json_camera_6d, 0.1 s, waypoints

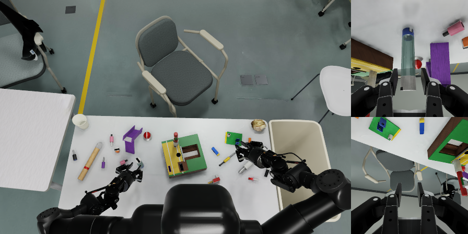R 304 134 1155, -35 -26 90, -86 47 -20, 30. L -206 254 1264, 24 -32 91, -94 -32 14, 42. Camera 1372, 0 -41 -91
{"right": {"position": [0.304, 0.134, 1.155], "rotation": [0.368, 0.846, 0.385, -0.863, 0.465, -0.198], "gripper": 0.030}, "left": {"position": [-0.206, 0.254, 1.264], "rotation": [-0.252, 0.890, 0.380, -0.936, -0.323, 0.137], "gripper": 0.042}}

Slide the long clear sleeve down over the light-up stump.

{"right": {"position": [0.304, 0.134, 1.155], "rotation": [0.368, 0.846, 0.385, -0.863, 0.465, -0.196], "gripper": 0.030}, "left": {"position": [-0.205, 0.257, 1.266], "rotation": [-0.245, 0.894, 0.374, -0.938, -0.316, 0.142], "gripper": 0.043}}
